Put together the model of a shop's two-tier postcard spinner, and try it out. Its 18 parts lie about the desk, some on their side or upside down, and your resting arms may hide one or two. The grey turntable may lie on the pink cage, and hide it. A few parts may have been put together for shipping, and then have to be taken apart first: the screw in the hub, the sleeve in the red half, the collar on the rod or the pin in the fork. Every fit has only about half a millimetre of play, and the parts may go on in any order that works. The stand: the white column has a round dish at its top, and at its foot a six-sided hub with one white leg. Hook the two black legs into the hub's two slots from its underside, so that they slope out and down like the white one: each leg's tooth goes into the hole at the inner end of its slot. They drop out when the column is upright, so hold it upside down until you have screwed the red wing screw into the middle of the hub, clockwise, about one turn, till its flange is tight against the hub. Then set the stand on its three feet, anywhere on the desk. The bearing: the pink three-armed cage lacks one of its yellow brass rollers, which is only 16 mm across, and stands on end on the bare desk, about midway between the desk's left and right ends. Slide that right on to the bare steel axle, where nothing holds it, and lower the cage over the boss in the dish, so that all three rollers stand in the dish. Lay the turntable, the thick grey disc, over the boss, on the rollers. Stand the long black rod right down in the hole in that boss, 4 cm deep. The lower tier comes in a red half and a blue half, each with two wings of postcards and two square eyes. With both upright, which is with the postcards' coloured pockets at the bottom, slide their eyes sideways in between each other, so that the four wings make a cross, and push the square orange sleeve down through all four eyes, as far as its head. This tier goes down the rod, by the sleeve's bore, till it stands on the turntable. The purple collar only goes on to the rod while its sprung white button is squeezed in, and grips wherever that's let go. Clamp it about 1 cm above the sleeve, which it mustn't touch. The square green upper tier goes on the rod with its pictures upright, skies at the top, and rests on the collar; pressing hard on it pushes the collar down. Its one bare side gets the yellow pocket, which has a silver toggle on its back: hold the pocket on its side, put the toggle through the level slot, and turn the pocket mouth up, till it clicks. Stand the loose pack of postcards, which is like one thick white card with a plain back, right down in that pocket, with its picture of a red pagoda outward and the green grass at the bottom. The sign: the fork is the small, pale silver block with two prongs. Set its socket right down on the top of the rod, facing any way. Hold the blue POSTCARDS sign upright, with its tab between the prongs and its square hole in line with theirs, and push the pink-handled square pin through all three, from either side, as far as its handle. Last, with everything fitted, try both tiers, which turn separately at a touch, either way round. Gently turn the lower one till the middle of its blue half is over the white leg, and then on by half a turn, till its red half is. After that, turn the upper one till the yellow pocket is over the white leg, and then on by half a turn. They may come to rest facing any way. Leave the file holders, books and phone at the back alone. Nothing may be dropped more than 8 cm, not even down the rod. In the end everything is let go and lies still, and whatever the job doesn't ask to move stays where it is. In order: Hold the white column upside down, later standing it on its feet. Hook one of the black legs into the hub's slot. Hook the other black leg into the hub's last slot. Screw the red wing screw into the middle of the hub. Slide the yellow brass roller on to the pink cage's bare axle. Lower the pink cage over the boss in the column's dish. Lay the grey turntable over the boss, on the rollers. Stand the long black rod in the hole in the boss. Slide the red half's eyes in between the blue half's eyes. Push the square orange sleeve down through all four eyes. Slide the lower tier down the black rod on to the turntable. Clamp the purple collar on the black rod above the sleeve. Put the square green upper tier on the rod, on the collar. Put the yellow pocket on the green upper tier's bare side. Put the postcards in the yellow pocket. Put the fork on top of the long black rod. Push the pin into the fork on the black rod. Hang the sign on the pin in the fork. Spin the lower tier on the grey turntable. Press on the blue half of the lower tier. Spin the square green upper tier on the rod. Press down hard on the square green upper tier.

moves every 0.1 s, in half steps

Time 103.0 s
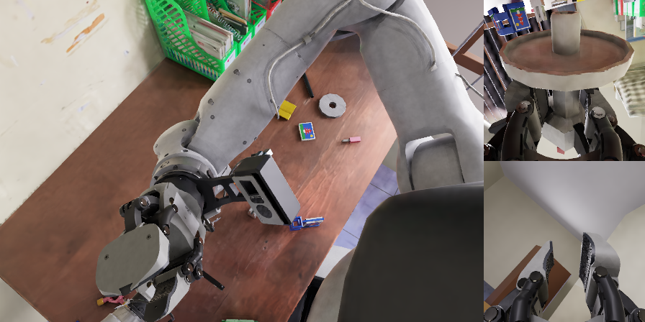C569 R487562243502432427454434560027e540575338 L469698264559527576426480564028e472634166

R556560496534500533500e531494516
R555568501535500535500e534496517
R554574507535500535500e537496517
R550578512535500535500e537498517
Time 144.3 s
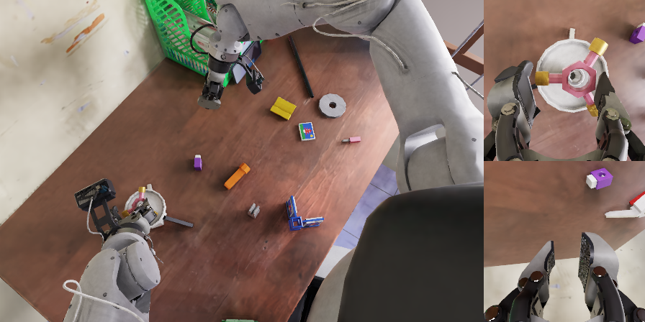C569 R480692363471587461502460408025e553593349 L440684291478577559588489547058e466590189

L500502504479500501490
L498502504480500503490
L498506501479500501490
L497504502479500501490
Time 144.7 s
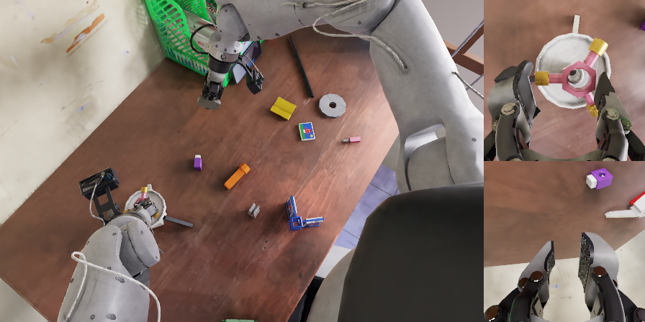C569 R480692363471587461502460408025e553593349 L441685291478585547588496547058e468588195

L497506502489500502490
L497510502
L498512497
L499514498
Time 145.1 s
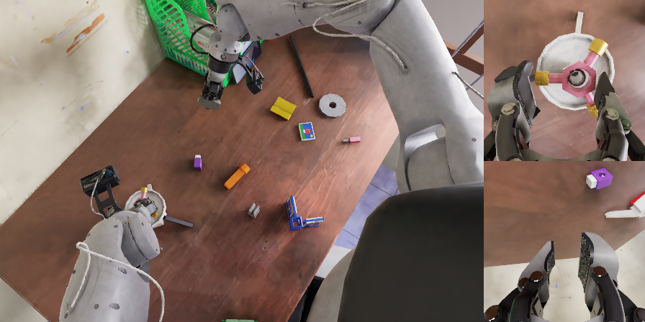C569 R480692363471587461502460408025e553593349 L440686291477586545588498548058e469588198

L500516500
L501514497
L502514499
L502516499
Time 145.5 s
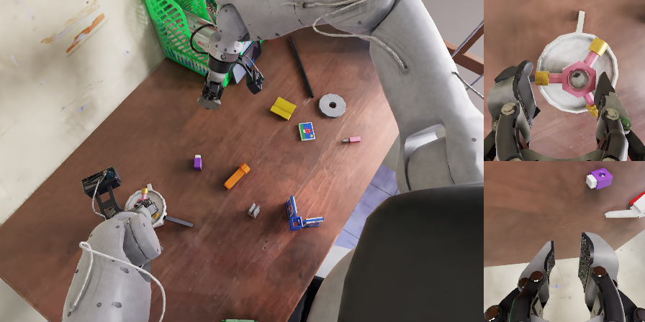C569 R480692363471587461502460408025e553593349 L440688291477586545588498548058e469590198

L502514499
L502514499
L500516500
L502514499
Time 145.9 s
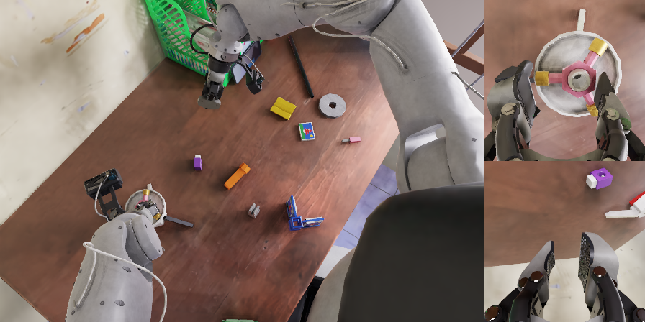C569 R480692363471587461502460408025e553593349 L440690291477586545588498548058e469591199

L502508499
hold
hold
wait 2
L500502500500500500517
